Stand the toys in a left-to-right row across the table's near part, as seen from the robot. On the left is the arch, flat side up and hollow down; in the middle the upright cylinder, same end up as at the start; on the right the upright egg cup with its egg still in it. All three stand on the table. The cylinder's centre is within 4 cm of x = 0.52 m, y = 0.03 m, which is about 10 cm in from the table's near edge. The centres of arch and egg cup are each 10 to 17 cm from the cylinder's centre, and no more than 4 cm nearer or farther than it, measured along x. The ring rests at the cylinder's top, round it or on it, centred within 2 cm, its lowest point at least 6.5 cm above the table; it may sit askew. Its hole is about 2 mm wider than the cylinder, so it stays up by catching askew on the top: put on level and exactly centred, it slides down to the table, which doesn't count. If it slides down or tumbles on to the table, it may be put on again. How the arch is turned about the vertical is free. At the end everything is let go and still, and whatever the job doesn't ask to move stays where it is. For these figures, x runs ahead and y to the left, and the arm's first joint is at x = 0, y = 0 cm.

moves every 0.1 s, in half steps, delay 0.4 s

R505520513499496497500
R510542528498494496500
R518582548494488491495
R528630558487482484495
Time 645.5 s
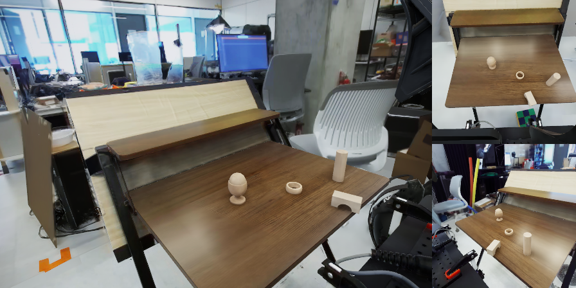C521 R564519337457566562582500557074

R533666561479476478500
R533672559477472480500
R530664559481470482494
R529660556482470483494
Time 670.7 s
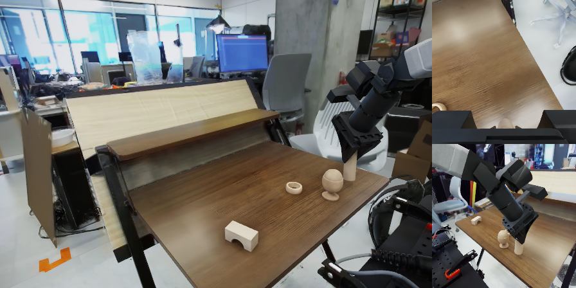C521 R584571400489582556598499521026

R357486412503464502490
R365496413501466503490
R370490417502466504490
R370476421505468506490
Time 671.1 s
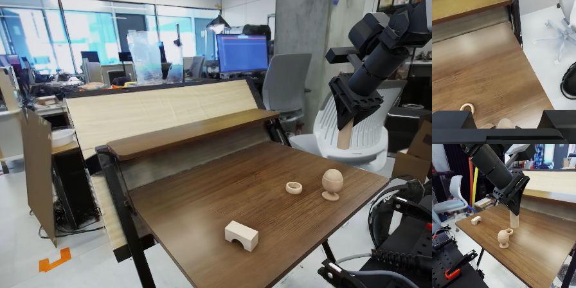C521 R576550398484576563596499527026

R375488427507468507490
R382504432507470507490
R417536451507480507490
R448564470505488506490
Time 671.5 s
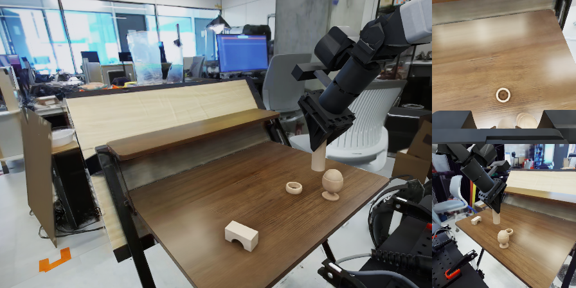C521 R552557381473580553588499547026

R477582480502494504490
R493590488
R498582489
R496564492497498501490
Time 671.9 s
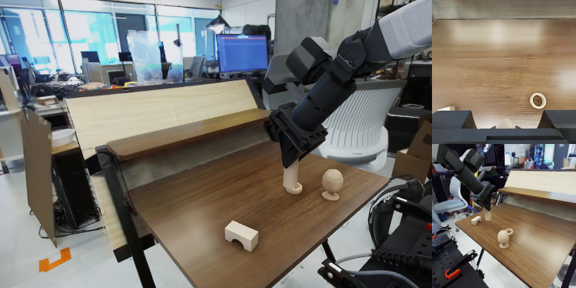C521 R534562372462577552580499560026

R492532494
R489510498
R489498498
R488496499
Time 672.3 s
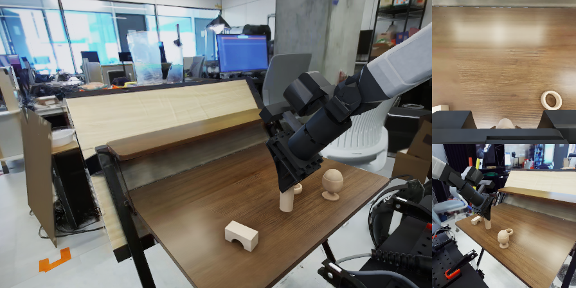C521 R533577370461576552579499561026

R488496499
R488498499
R491498499
R493498500
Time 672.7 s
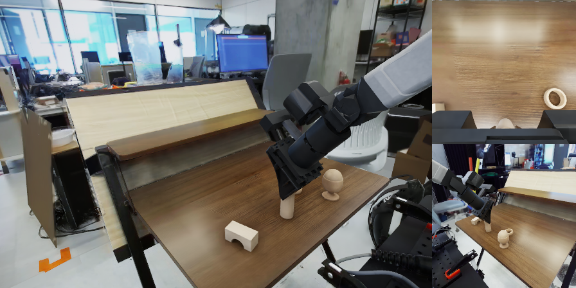C521 R533579370461577552579499561026

R496500499
hold
R497500501502500501514
R497500501
R499502497500500500524
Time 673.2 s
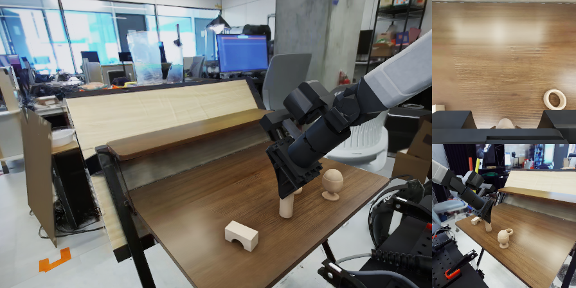C521 R533579371461576552579499561026

R502504497498500499510
R502504497498500499507
R502502497
R502502497
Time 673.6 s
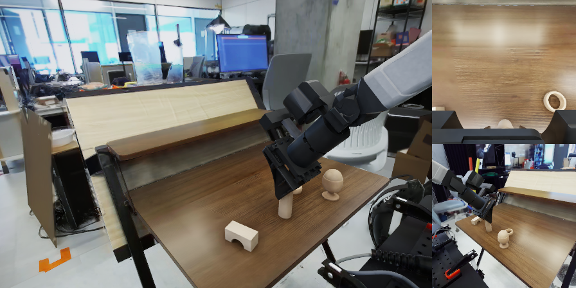C521 R533579371460575553579499561043

R502502497
R502502497
R507478490
R511454483502500501500
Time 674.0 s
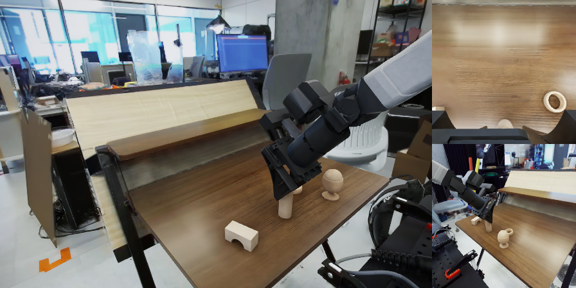C521 R533579371461575553579499561052

R517408478507500504500
R517356478513500509500
R524322500518496512500
R532320517517490511500
R542402553508476503506
